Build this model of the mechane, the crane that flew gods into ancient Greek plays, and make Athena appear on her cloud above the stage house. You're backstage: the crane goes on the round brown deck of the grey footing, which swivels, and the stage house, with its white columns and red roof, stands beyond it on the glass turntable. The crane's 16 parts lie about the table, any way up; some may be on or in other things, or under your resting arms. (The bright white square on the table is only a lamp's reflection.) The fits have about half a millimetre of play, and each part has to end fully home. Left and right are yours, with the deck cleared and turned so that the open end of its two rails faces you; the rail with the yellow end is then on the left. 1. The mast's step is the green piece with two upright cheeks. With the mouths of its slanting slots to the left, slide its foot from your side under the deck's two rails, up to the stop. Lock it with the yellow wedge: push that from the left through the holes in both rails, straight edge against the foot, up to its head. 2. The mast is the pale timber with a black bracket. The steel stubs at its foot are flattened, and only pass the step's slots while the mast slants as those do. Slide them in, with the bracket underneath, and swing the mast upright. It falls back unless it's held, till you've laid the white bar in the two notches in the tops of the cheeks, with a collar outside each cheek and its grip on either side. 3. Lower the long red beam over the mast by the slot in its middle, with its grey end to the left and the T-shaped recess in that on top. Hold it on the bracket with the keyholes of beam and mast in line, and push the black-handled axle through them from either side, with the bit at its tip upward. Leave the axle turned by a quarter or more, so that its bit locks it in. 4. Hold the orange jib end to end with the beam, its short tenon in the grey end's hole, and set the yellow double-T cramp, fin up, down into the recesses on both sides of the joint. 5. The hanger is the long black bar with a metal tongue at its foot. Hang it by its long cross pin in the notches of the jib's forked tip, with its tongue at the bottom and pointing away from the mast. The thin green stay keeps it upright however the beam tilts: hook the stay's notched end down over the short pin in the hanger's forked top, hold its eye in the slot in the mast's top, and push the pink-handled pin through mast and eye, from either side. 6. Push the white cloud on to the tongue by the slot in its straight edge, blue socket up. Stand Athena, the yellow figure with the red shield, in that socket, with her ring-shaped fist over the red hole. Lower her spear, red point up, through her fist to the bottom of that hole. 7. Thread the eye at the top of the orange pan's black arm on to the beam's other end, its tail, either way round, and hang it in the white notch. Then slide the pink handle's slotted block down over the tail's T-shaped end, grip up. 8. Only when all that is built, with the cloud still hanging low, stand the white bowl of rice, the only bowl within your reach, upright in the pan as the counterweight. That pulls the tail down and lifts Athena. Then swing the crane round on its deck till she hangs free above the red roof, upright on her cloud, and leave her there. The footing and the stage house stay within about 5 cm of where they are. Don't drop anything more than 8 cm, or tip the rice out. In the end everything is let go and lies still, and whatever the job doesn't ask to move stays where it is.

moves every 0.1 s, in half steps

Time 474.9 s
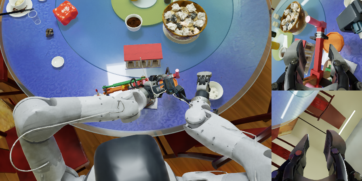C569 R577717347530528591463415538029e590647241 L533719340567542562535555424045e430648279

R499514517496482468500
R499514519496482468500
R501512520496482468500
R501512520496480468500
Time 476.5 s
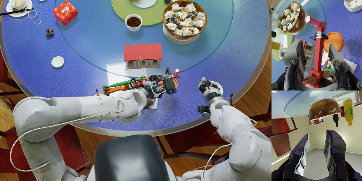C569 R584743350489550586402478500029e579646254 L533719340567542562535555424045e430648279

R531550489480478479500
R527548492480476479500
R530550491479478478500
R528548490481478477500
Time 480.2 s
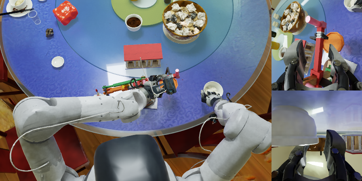C569 R592775347482572567403500474029e583660274 L533719340567542562535555424045e430648279

R498510510
R498506506500500500471
R499502502500500500471
R499500502500502500483
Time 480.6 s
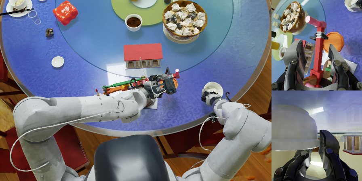C569 R592776348483571568403500475006e583660274 L533719340567542562535555424045e430648279

R500502500500500500495
R499504497500500500495
R499504497499500502495
R499504497
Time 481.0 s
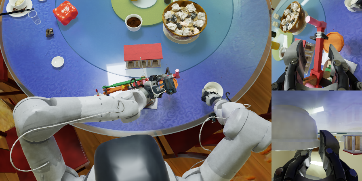C569 R592776348483571568403500475006e583660274 L533719340567542562535555424045e430648280

R499504497
R499504497
R499504497
R499504497
R499504497
R499504497
R499504497
R499480497 L501498483508506490500
R500456500 L499496465519512480500
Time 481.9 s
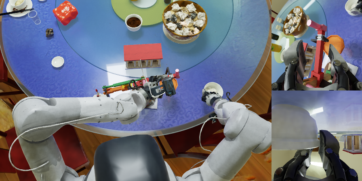C569 R592774347482572567403499475005e583659273 L534717338571534562536558427045e429650281

R502440505 L493516454520512478500
R503436508 L493530454517512479500
R479446494502490496500 L494542456515512480500
R454454479500478496500 L494548463514512482500
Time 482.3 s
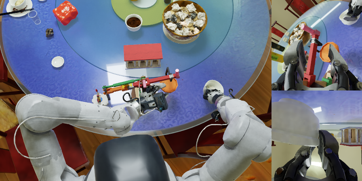C569 R589764346479573565405500469004e579652267 L533721330580512558540562433045e426658287

R455468477497480497497 L494544472510508487500
R458468481497482497497 L494548472510508487500e500568541
R450466475495476496498 L497552464513510484500
R456468480497480497498 L495554474507506488500
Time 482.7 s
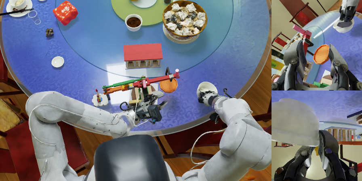C569 R579759340471576558411500455004e574648261 L533729323586498552541565436045e425674295

R459468483499482497497 L496556477510506487500
R451468478497478497498 L493560480513504479500e417704513
R454468479497478497498 L491568479510504480500e444682499
R456468480497480497498 L489580480508502481500e466656484
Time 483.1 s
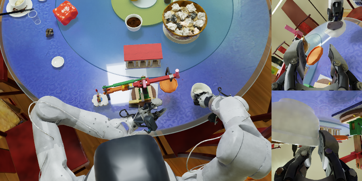C569 R570754335464579550418499442004e570644256 L533739317587482545545566440045e413704298

R454468479497480497497 L492578482507504483500
R452468480497478497498 L496572479508506486500
R451466478497476497498e493488465 L497544490505502493500e491572475
R451466478497476497498e497488464 L500518500e484542481
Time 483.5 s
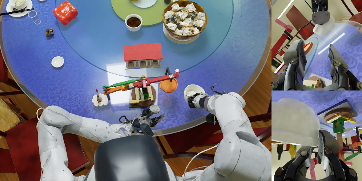C569 R560748329458582540429498430004e566642251 L532750314587474541547566442045e411723294

R456468482498480499498 L500498506
R475480492500490500498
R481484494501492498498 Le485522485
R476484490499490497498 Le480530479
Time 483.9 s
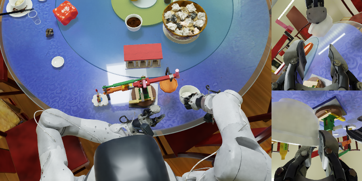C569 R554745326455582535436497424004e566640247 L532750314587474541547566442045e409726291

R476484490499490497498e515498480 L496500505
R483486495501492498498e525498480
R483484499502494501498 Le488524482
R486488498500494500498 Le484530476
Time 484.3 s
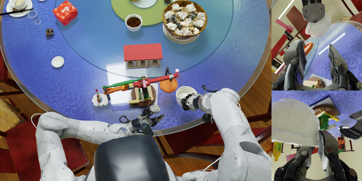C569 R551743323454583530440496420004e568640244 L532750314587474541547566442045e407730289

R487490499 L498500506
R491488501503496499498e518500488
R490490498501494498498e525502486 Le490522483
R487488499 Le488526478
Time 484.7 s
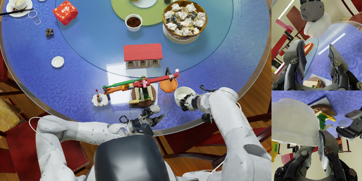C569 R549742322454584528443496418004e570640242 L532750314587474541548566442045e405734286

R492490503 L496500505
R498494506
R500496504
R500496504
R500496504
R500496504
R500496504
R500496504
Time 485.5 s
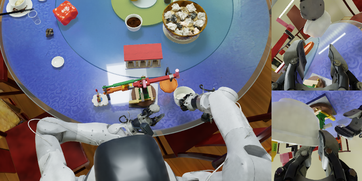C569 R548742322454584528443496418004e570640242 L532750314587474542548565442045e405735284

R498496504
hold
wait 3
R502498501507496494498
R504498502513492488498
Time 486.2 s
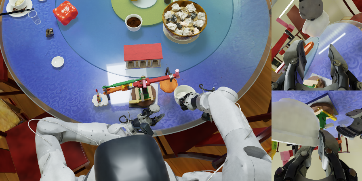C569 R549741323456584531444501417004e570640241 L532750314587474542548565442045e405735284

R501500498514492486498
R499500497514492486498
R497500497507494492498e507500483
R497502497e510502491
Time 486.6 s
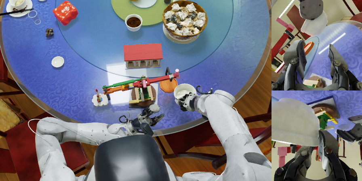C569 R549741324461585536448512415004e570639237 L532750314587474542548565442045e405735284

R499502497
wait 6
R497502503
R493502508
R491500511501500498498
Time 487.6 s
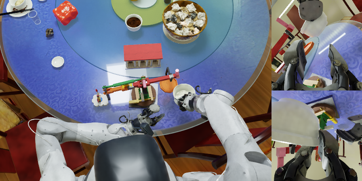C569 R548741324460585535449512415004e570640238 L532750314587474542548565442045e405735284

R490500513
R490500513
R492502510
R493500512503502499498
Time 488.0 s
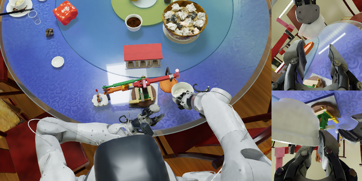C569 R546741326461585536449512415004e569640240 L532750314587474542548565442045e405735284

R493500512
R492500510
R491502511
R492502514
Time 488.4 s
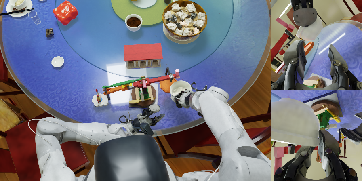C569 R544741328461584537448513416004e567640241 L532750314587473542548565442045e405735284

R493502512
R493500512
R493500512
R493500512
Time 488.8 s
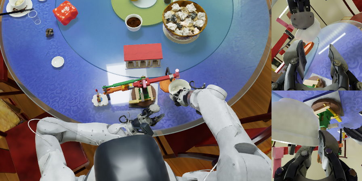C569 R543741330461584537448513415004e566640243 L532750314587473542548565442045e405735284

R493502512
R493502512
R494500510
R491500511
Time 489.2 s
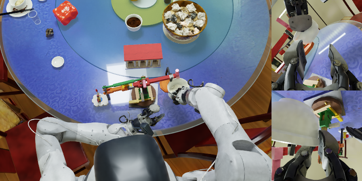C569 R542742332461584537448513416004e566640245 L532750314587473542548565442045e405735284

R490500513
R493502512
R493502512
R490502513
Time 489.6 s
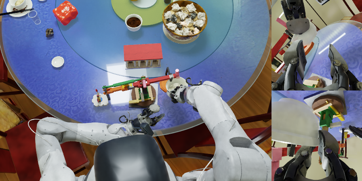C569 R540742334461584537448513416004e565640247 L532750314587473542548565442045e405735284

R491500511
R493500512
R493500512
R491502511
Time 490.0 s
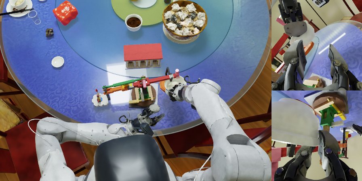C569 R538742336461584537448513416004e564641249 L532750314587473542548565442045e405735284

R491502511
R491502511
R494500510
R493502512
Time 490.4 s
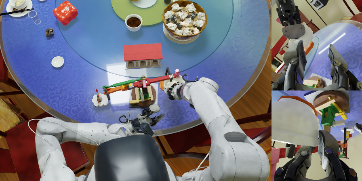C569 R537742337461584537448513416004e563641250 L532750314587473542548565442045e405735284

R490502513
R491502511502500501498
R493500512
R491500511
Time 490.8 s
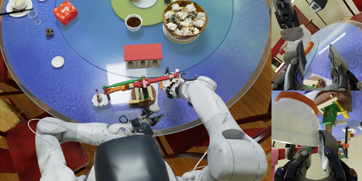C569 R535742339461584537448513416004e562642252 L532750314587473542548565442045e405735284

R492500510
R491502511504500502498
R492502514505500504498
R493502508
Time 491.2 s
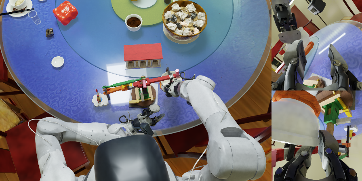C569 R534743341460583539448514416004e562642253 L532750314587473542548565442045e405735284

R494502508505500504498
R491502511507500505498
R494506504
R493506506505498504498
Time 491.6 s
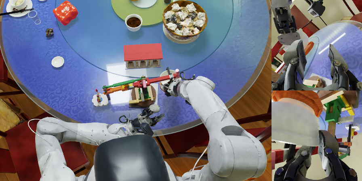C569 R533743343457580542448516416004e563643255 L532750314587473542548565442045e405735284

R492506510508500506498
R496512500510500508498
R500514494509500510498
R503514493505500509498
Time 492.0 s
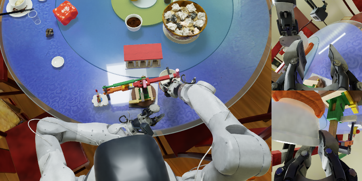C569 R532744344453574547447519417004e567643256 L532750314587473542548565442045e405735284

R505514493504492502498
R507512494504484500498
R509512495504482500498
R505508498503490499498
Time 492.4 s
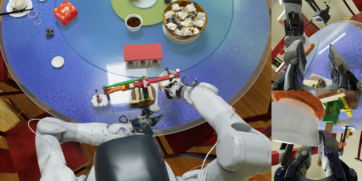C569 R533746342448573545456522413004e570645257 L532750314587473542548565442045e405735284

R505510498502494501498
R505510498506492502498
R508512497504494502498
R503514497503502503498e487502510
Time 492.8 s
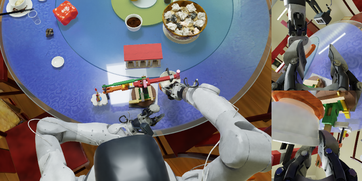C569 R534748342445571545459525412004e572646259 L532750314587473542548565442045e405735284

R502516501503510508498e480500511
R502520501499520508498
R498518504497528507498
R496512498497516503498
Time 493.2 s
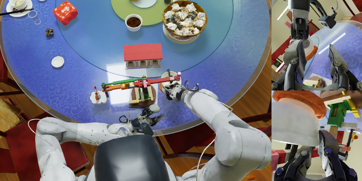C569 R534750343449567553446522419004e569646260 L532750314587473542548565442045e405735284

R494510500495512502498
R496510509494522504498
R494510504495516502498
R494512500492510499498
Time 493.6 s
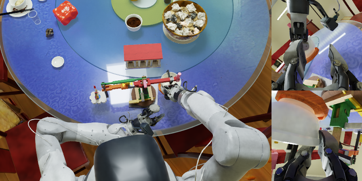C569 R534751344454569556436518425004e568646260 L532750314587473542548565442045e405735284

R496514505490510498498
R494510504494506498498
R496510500497496497498
R499514497496490494498
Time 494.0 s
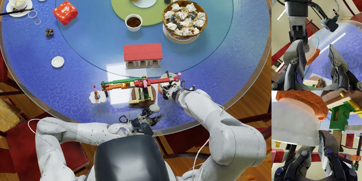C569 R533753345456572554436516425004e566646261 L532750314587473542548565442045e405735284

R502512501498494495498
R503510499500488496498
R503512493500480494498
R504512495502482496498
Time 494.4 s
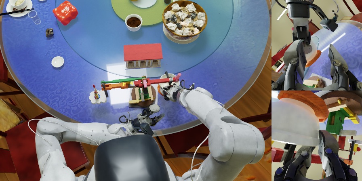C569 R533755344453573549445519419004e566647263 L532750314587473542548565442045e405735284

R504512495503482497498
R503514493503482497498
R504514491503482499498
R501516492504484502498
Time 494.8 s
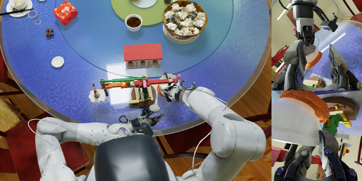C569 R534757343448573545456523413004e568649266 L532750314587473542548565442045e405735284

R501516492504488502498e484508519
R500514494504492502498e472506516
R500516496503502503498
R497518497502510505498
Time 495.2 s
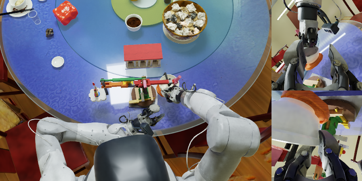C569 R534759342446570547457525413004e566650268 L532750314587473542548565442045e405735284

R494516498499518508498
R490514503496524509498e484504508
R492512499497516507498e482502508
R490512498495514502498
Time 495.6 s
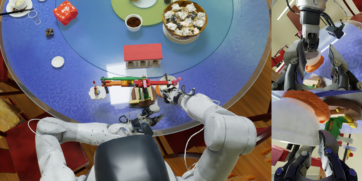C569 R533761343449567554444521420004e564651270 L532750314587473542548565442045e405735284

R493510506492520503498
R490508503495516502498
R490510503494512500498
R489512500490510498498
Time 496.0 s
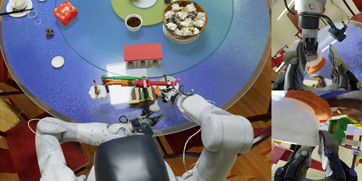C569 R532763344455570556434517427004e562650270 L532750314587473542548565442045e405735284

R492508503494506498498
R493508501500496496498
R494512498500492494498
R497512497500492496498
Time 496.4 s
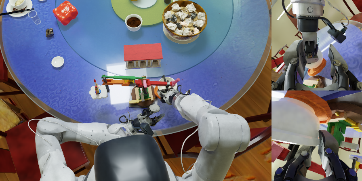C569 R531765344456572554436518425004e560651271 L532750314587473542548565442045e405735284

R500512496503486497498
R501512492505480498498
R503512493503482499498
R503508497500492500498
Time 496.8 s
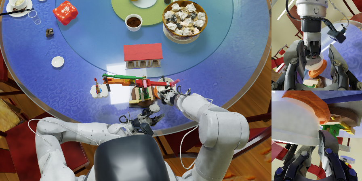C569 R531766343451571551446521418004e561652273 L532750314587473542548565442045e405735284

R504504502
hold
hold
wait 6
R499496497492500499498
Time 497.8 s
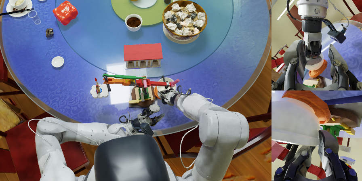C569 R531767343451572549446519418003e561653273 L532750314587473542548565442045e405735284

R500490496484500498498
R499486502488500497498
R497490507494506498498
R495494507496512498498
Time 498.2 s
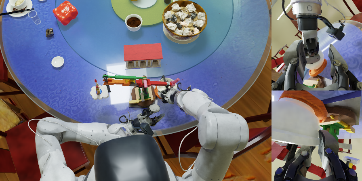C569 R531766343453576545443513419003e559651271 L532750314587473542548565442045e405735284

R493496506499518497498
R493498508500524496498
R490500504500526496498
R490500504502526496498
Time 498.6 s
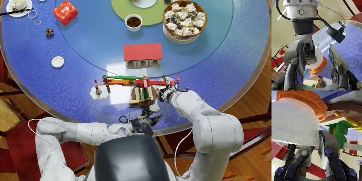C569 R530765345464577553429515431003e555650269 L532750314587473542548565442045e405735284

R490502504500526496498
R491502505499526497498
R493500501501514498498
R496500498
